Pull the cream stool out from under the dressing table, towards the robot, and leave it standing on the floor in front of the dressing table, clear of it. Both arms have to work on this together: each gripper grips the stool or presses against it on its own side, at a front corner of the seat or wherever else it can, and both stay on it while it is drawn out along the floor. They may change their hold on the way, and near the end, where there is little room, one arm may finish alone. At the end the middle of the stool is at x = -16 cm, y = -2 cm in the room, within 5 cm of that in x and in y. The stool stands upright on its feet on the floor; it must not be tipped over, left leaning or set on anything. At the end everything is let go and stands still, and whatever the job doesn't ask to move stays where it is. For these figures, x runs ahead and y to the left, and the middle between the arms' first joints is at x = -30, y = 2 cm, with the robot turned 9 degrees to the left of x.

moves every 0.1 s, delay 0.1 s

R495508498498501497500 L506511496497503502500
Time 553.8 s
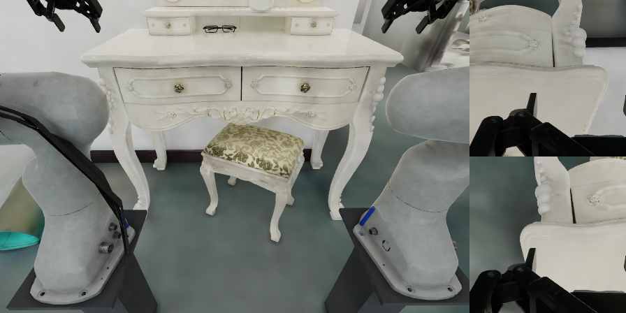C538 R607535426500588548400499501087e592491276 L398534424497588547400497498087e416491274

R489515497497501494500 L512522492494506503500
R483523495495503491500 L517534489490510506500
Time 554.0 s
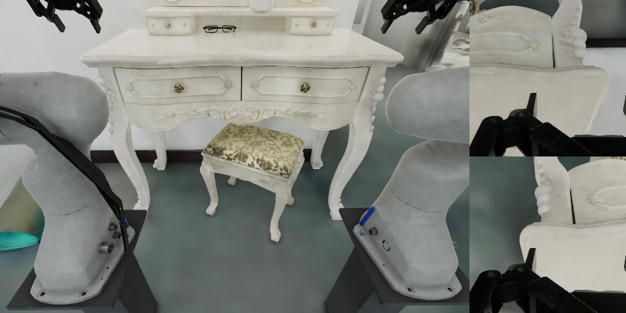C538 R607536426500588548400500501087e592491276 L399536423497589546400497499087e416490274

R480528494494504490500 L521540486487513508500
R483525494494505490500 L519537487487512508500
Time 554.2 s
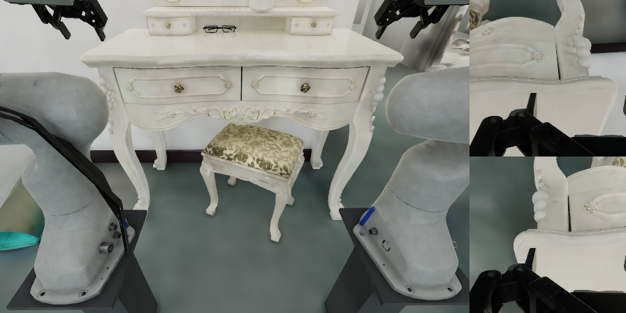C538 R604539425504589545400504501087e591491276 L401541422497591542400495504087e415490275

R483526494494506490500 L518538487487512510500
R483526494494507490500 L517539487486513511500
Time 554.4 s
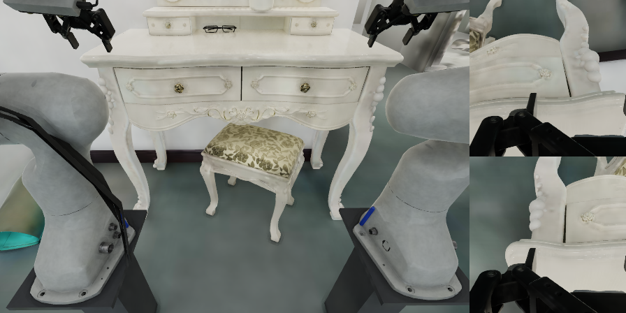C538 R600544424509590542400508503087e589491276 L404547420497593537401492510087e414489276

R486522495494506491500 L514533488488511510500
R485523494494507491500 L514534488487512512500
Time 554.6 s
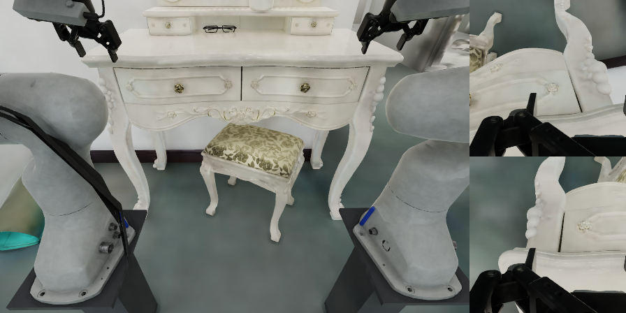C538 R597548423514591540401513505087e588490277 L407552419494595531402489516087e413487278

R484525493494508490500 L514536487486513513500
R487521494495507491500 L512530489488511511500
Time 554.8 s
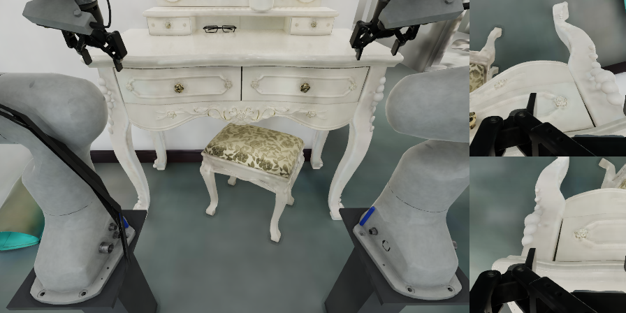C538 R595551423518591537402517507087e586489278 L409558417491596526404485522087e413485280

R485523493495508490500 L512533489487512512500
R483525492496509489500 L512536489486513514500
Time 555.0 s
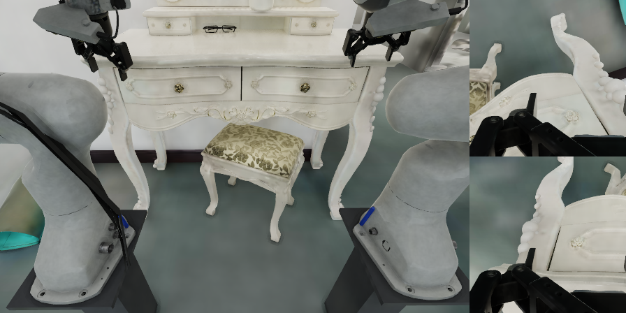C538 R592555422523591534403521510087e584488279 L411563415488597521406482528087e412482283

R487520493497508491500 L509528491489510512500
R485523492497508490500 L510531491488511513500
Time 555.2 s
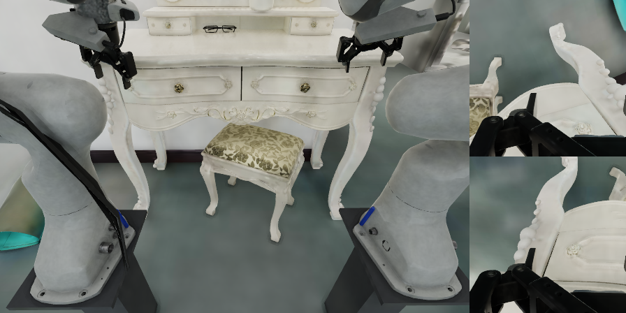C538 R589558421529590532404526513087e583487281 L413568414483597515409479535087e412480286

R483526492498508489500 L511533491488513515500
R479531490499509488500 L512537491487515517500
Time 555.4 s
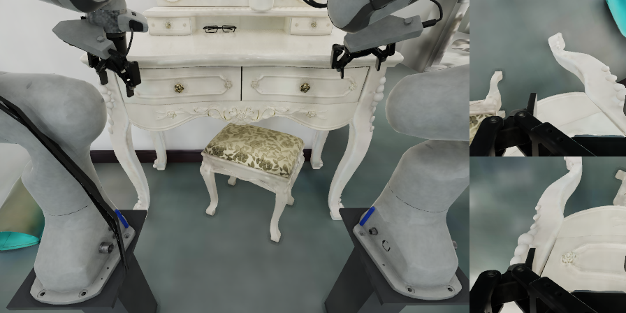C538 R587562420534589531406530516087e581486282 L415572412478597511412476541087e413477290

R476534489500509487500 L514540491487516518500
R475536489502508487500 L515541493488517519500
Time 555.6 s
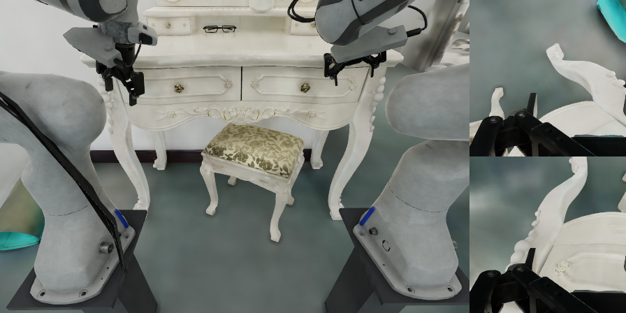C538 R583566418540587529409536519087e579485284 L416578410471596506418472549087e414474295

R474537489504508488500 L516541496489518518500
R474537490506506489500 L518540498491519517500
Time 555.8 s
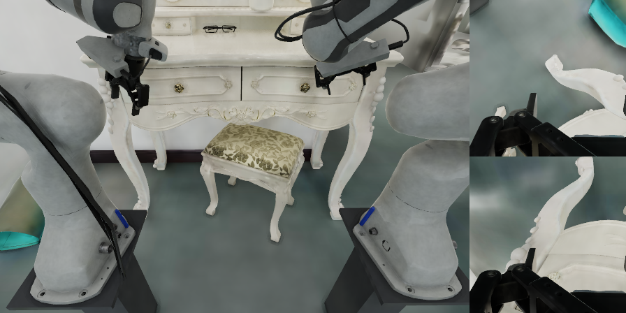C538 R579572416547584528412541523087e577484285 L418584409463593503425468559087e416471302

R474538491508505490500 L519538500491519516500
R482527495507503494500 L515527502494513511500
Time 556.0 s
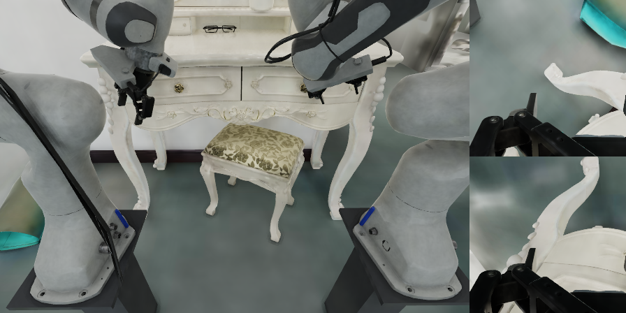C538 R575578414552580530415546527087e575484287 L420589407455589502435466567087e418468309

R483528495507503495500 L517526504495514510500
R483530494508502496500 L519526505495516510500
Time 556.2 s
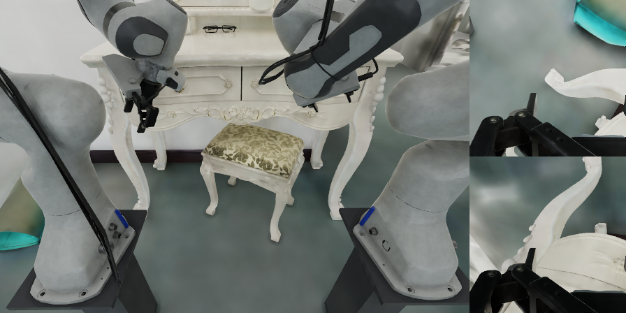C538 R572582412556576532417548529087e573484288 L421594407450586502442465574087e420466315

R486525496507502497500 L516521505496513508500
R484529493508501498500 L519525504496515509500
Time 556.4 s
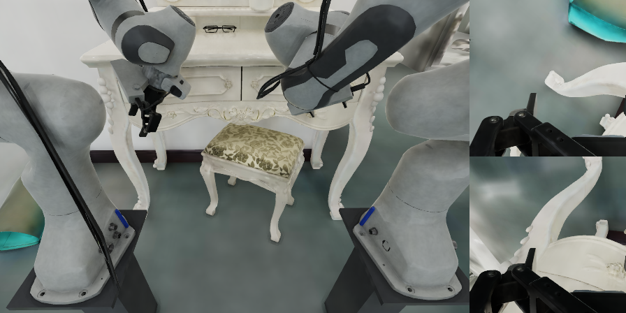C538 R569586411558574535419549531087e572484288 L423597407446584504450464579087e421465321

R482532491509501499500 L521528505496517509500
R486526493508501499500 L518522505497513507500
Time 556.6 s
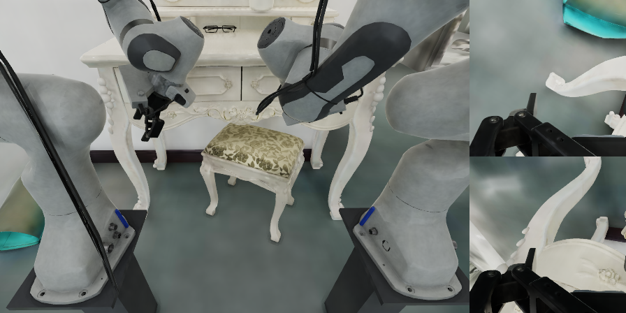C538 R566590409559571538419549533087e570484289 L425601407442582506458464584087e423464326

R485529491509500500500 L522527504496515506500
R484532490510500501500 L523529505495518507500
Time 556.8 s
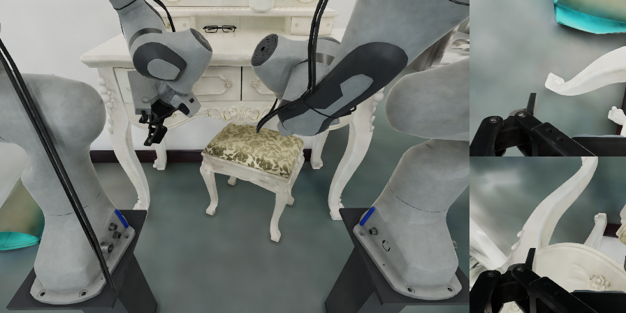C538 R564594407559569542419548534087e569485288 L427604407440579509467465587087e424464332

R488526493508500501500 L519523505497514505500
R488529492509499501500 L522528504496515505500
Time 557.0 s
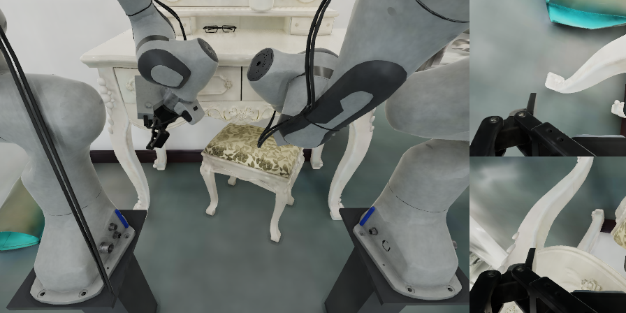C538 R561598405558567546419546536087e567486288 L429608407438577513476466591087e425464338

R486531491510499502500 L524531505496518505500
R484536488511498504500 L526535506496522506500
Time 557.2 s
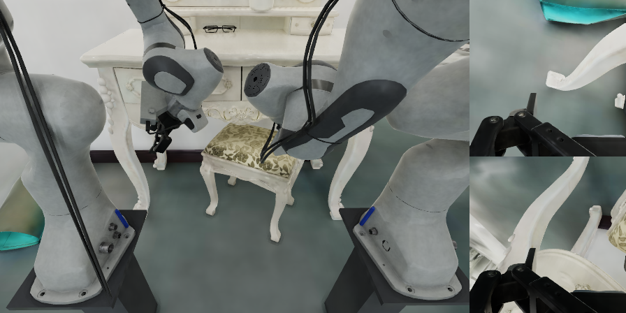C538 R559602404558565549418545537087e566487287 L431611407437576516485467593087e427465344

R483538487512497504500 L528539504496523507500
R483538487512497505500 L529541504496524507500
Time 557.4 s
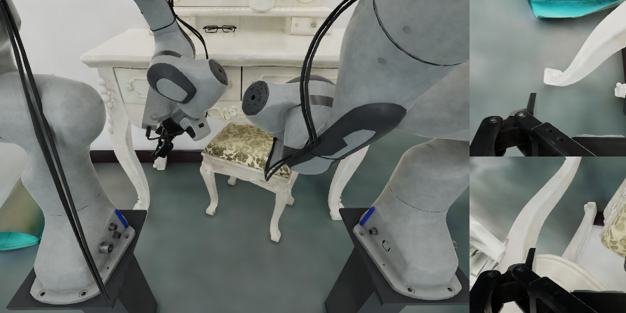C538 R556607401555564554417541537087e564489286 L434615408437574522497469595087e428466351

R485537489512497505500 L528541505496524508500
R486535493512497505500 L527541507498524509500
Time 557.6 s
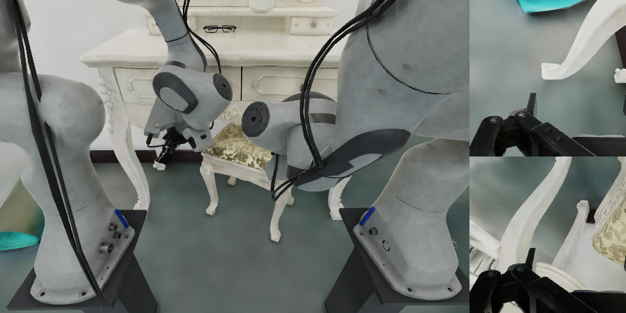C538 R554614397552563558415537537087e562492285 L437621408438573529511472595087e430469360

R486534496512497505500 L525542509499524509500
R485534498512497505500 L524543511500524509500
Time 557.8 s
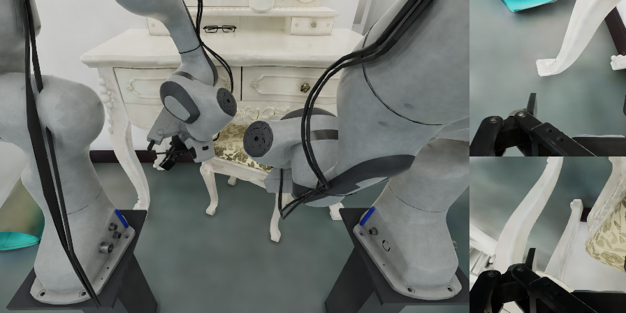C538 R552619395549561562413532537087e561495283 L441627409439571535524474594087e432472368

R485535499512498505500 L521545512500524509500
R485536500512498504500 L519545514501524509500
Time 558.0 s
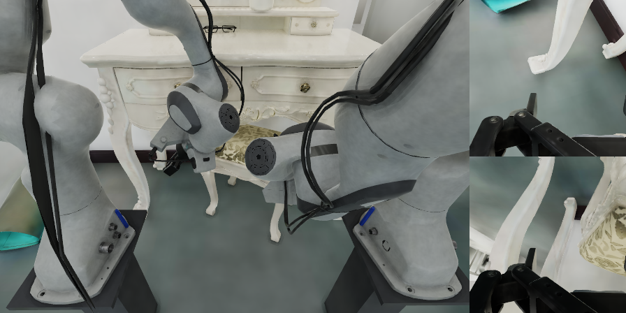C538 R551624393546560565411528537087e559499280 L444632410441569543538476590087e436477375

R486537501511498504500 L518545514502524509500e539547538
R486539503511499504500 L517545515504524509500e541549532
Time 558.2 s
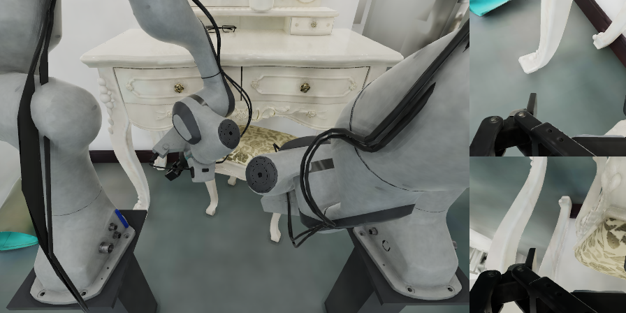C538 R549629391544558569410524537087e557504277 L446638412445567550550479584087e440483382

R487540504510499504500 L517545516505525508500
R488542506509500504500 L517544516506525508500
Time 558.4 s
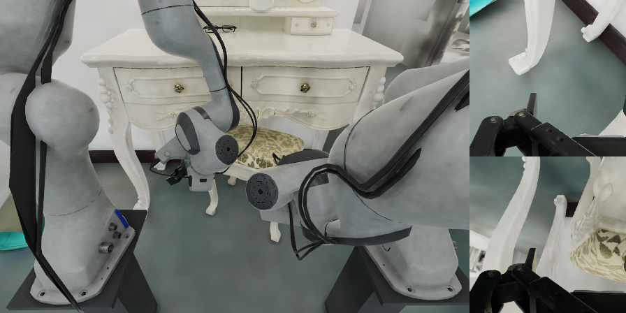C538 R547634389541556571409521536087e555510275 L448644413449564557561481577087e445489387

R488544506509500503500 L516544516506525508500
R488546508508501503500 L516543516507525508500
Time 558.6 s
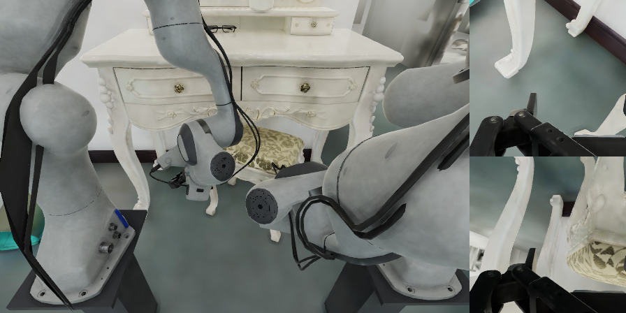C538 R546640389540555574409517537087e554516273 L450651415454561565571482568087e450496390

R488547508508502503500 L516543516507525507500
R488549509508503503500 L516543516507525507500
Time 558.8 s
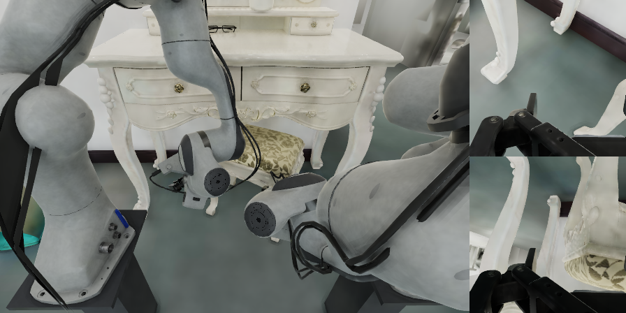C538 R545645388539553575408515537087e552522272 L452656417461558571580484557087e454503393

R488550510507503503500 L516542515507525507500
R489551511507504503500 L516541516507526506500
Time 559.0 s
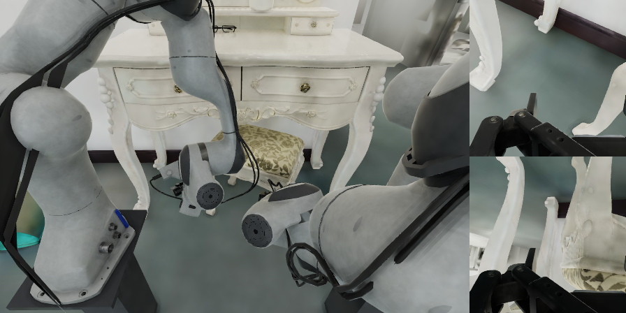C538 R543651388539551577408512538087e550529271 L454663419468555577588486546087e459510394

R490552512507505502500 L517540516507526506500
R490552513507507502500 L517539516506526506500
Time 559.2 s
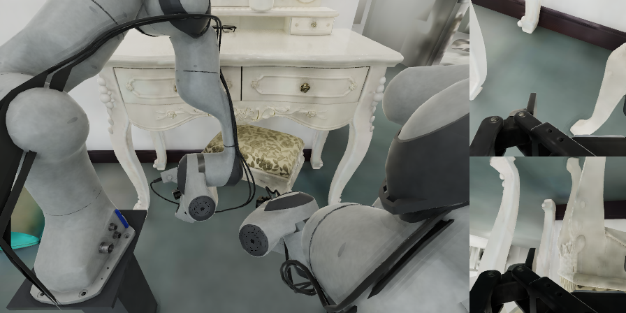C538 R541657389538550578408509539087e548536271 L456668421477552582593488534087e463517395

R489553513507508501500 L518539516506526506500
R489552515506508501500 L518537516505526506500
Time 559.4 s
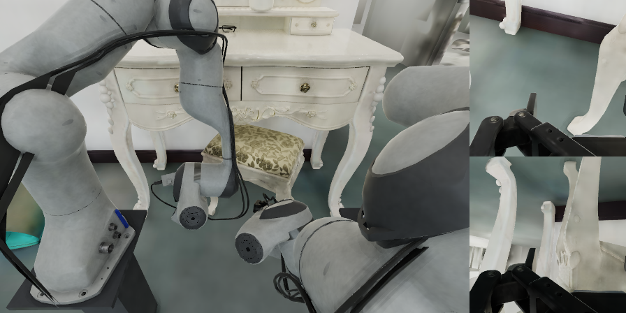C538 R540664389539549578409507541087e547542271 L457674423486550585597490522087e466524395

R490548515506508501500 L517533516504524506500
R492543514505507501500 L515527515504521506500
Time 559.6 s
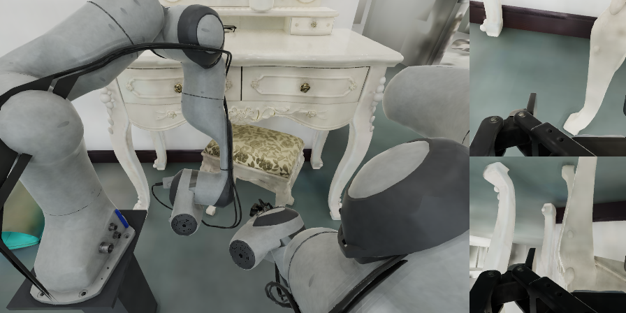C538 R538670391541547578410505544087e545549273 L459680424496549587599492509087e469530394

R496531511504506500500e485529519 L512517511503514504500
R497527509503505500500e484522519 L511512511502512504500
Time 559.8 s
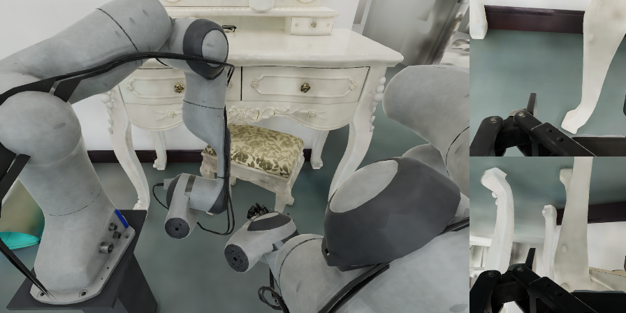C538 R536675392542546578411503546087e543554275 L460684426503548588600494500087e471535394

R498522508502505500500 L512510510502511503500
R497520507502505500500 L511509510502510503500
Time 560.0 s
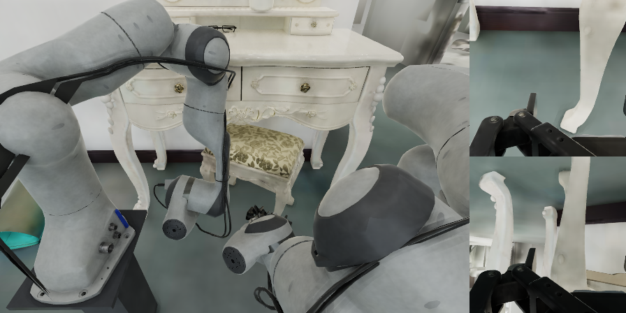C538 R536678393543545578412502547087e541557276 L461686427506548588600495496087e471537393

R497518507502505499500 L509508509501509503500
R498516507502505499500 L508508508501509503500e510508490
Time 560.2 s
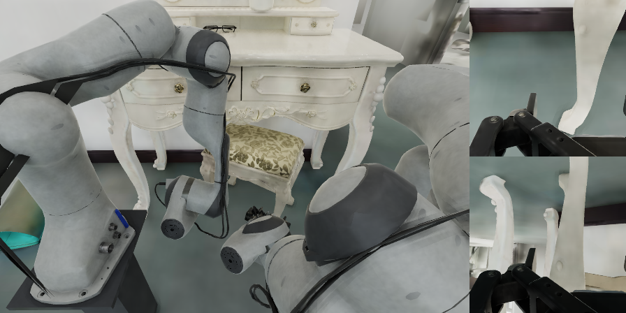C538 R535680394544545578413501549087e540559278 L462687428509548587600496492087e472539393

R498516507502504499500 L508508507501508503500e511508489
R498515508502504499500e486509519 L508508506500508503500
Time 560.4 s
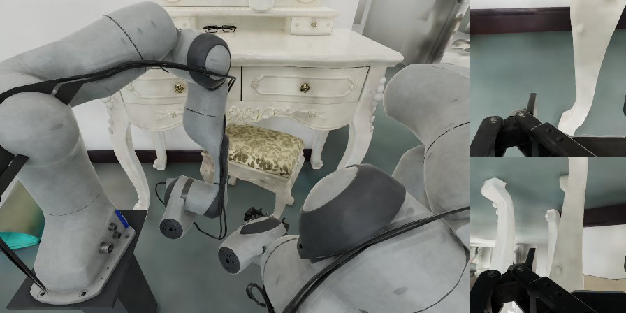C538 R535682394545545577414501551087e539560279 L463688429511547587599497489087e472540393

R498514508502503499500e485508520 L509510505499508503500
R499512506502503499500 L507508504499506502500
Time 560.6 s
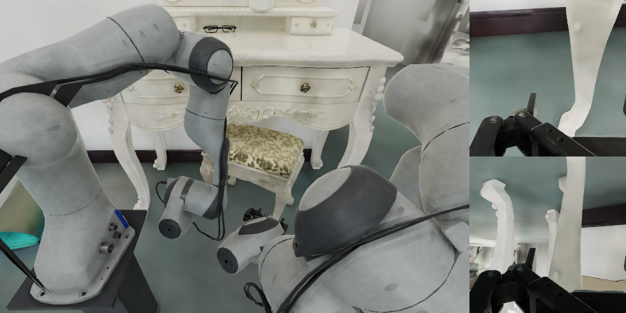C538 R534683395546544577414500551087e538561281 L464689430514547587599498485087e474541391

R500510504501503499500 L504506504499504502500e507504491
R501508502501503499500 L503504503499503502500e507502492
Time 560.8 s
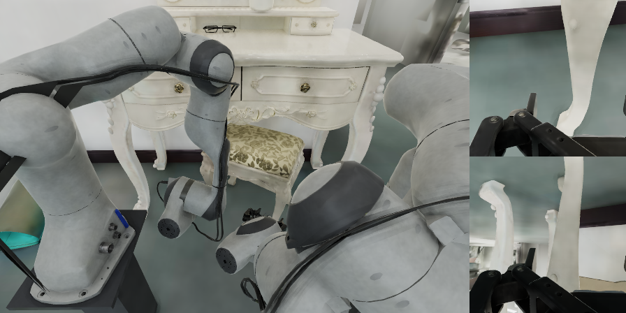C538 R534684396546544577414500552087e536561282 L464690430515547587599499483087e474542391

R502506502 L504502502
R502505501 L504501501
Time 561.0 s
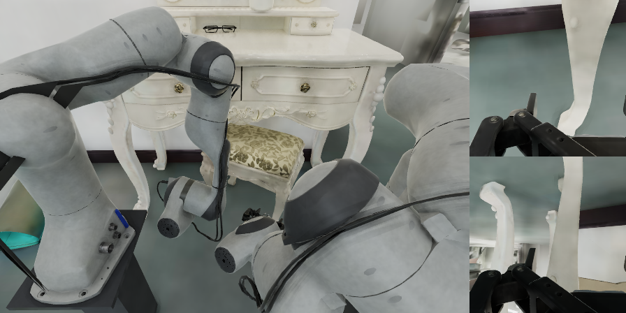C538 R533684396547544577415499552087e536561283 L464690431516548587598499482087e475542390

R502505502 L503501501
R502505502 L502501502
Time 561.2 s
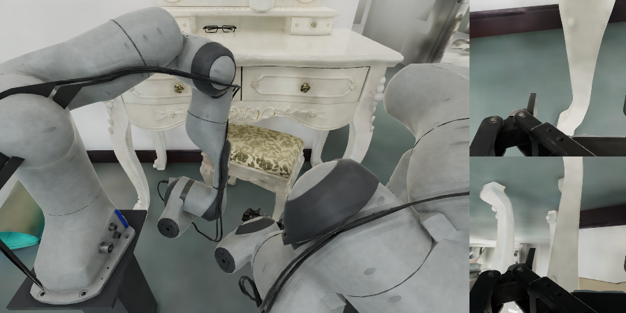C538 R533684396547544577415499552087e536561283 L465691431516548586598500482087e475542390

R502505502 L501501502
R502505502 L502500502
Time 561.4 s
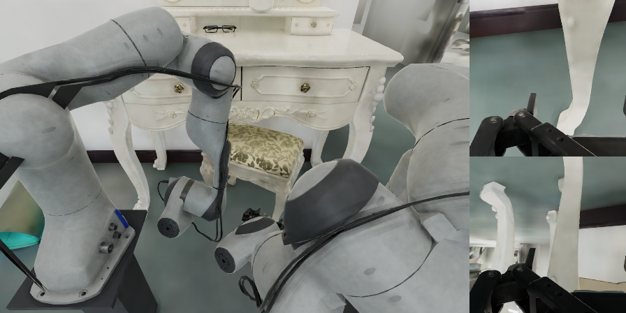C538 R533684396547544577415499552087e536561283 L464691431516548586598500482087e475542390

R502505502 L502500501
R502505502 L502500500
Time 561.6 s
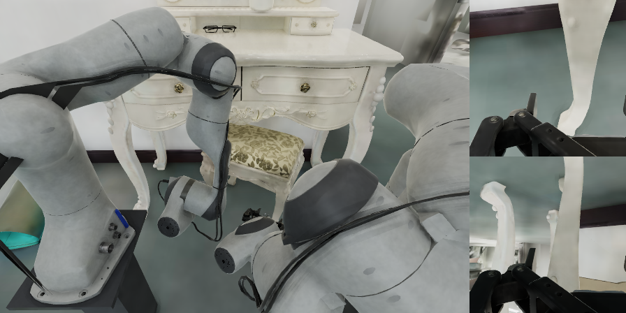C538 R534685396547544577415500553087e535562283 L464691431516548586598500481087e476542389

R501504502
R500502501
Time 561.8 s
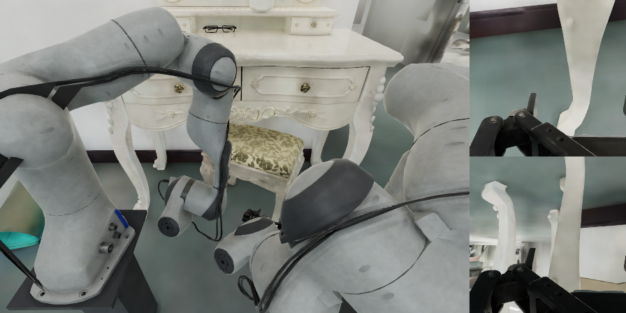C538 R534685396548543576415500553087e535562284 L465691431516548586598501481087e476542389

hold
hold
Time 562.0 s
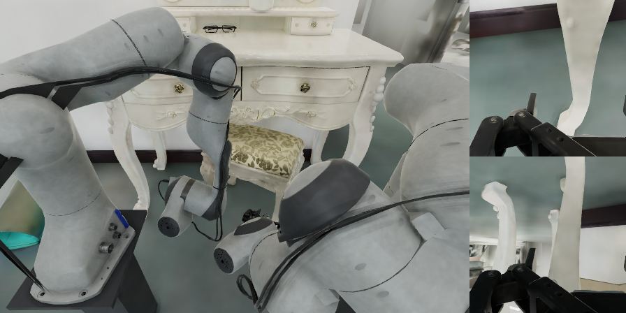C538 R534686397548543576416500554087e535562285 L465691431516548586598501481087e476542389

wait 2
R511499511 L506499511500501499500
R520499521499502500500 L511499522500502499500
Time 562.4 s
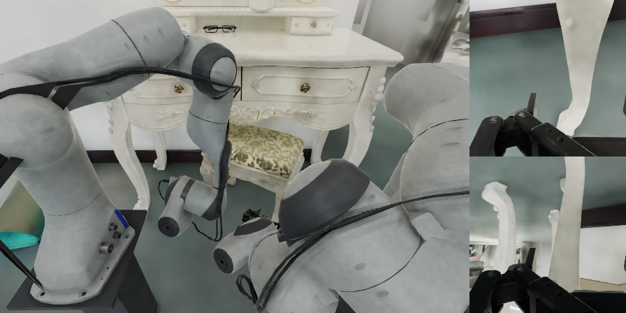C538 R534686397549543576416500554087e534563285 L465691431517548586598500480087e476542389

R527500528 L513498529
R523500524 L510498525501501500500e503497496
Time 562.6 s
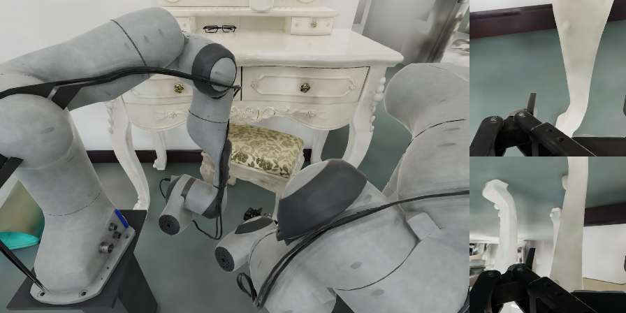C538 R536686399550542576416500555087e534563286 L466691434518548586598500479087e476542389

R519501522e488499516 L509497523e504497494
R515500518497499501500e489497514 L508497519
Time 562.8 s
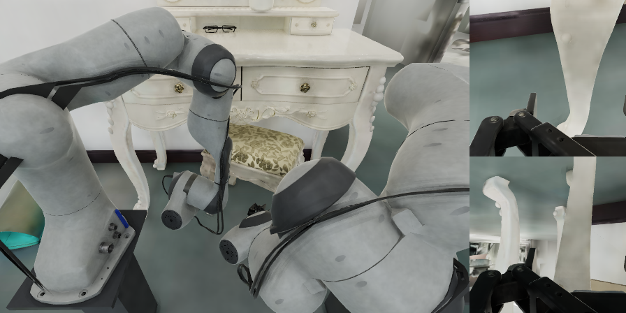C538 R540686403551542575417500556087e532565288 L468691439519548586598500479087e476542389

R513499516497499502500 L508498517500501500500
R511499514498500502500 L506498515
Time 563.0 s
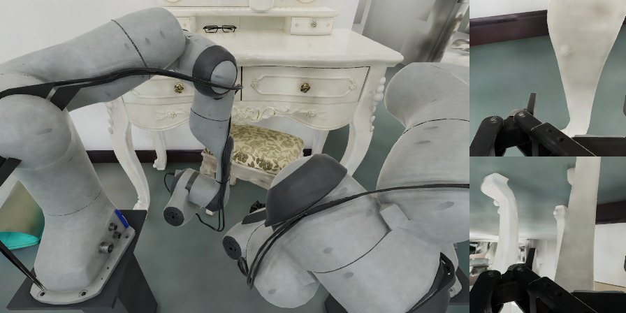C538 R542686406551542575417501556087e531565290 L469691442519548586598501478087e476542389

R510498511 L504498513e505499494
R507498510 L503498512e506499492
